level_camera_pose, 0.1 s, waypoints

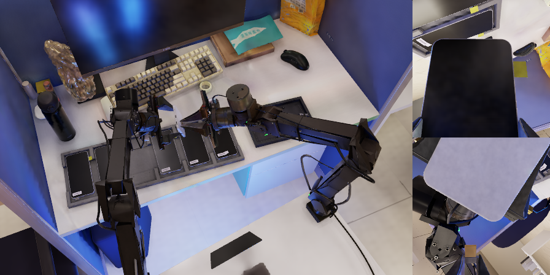R -69 934 610, -96 28 5, 20 78 -59, 11. L -99 1031 678, 74 57 37, -18 -36 92, 76. Camera 1209, -1 86 52, 100 1 0
R483734403404528505520578441011 L475758419574557537482464592076

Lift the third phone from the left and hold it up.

R481733403404526506518579442000 L478757418576555534483466593062
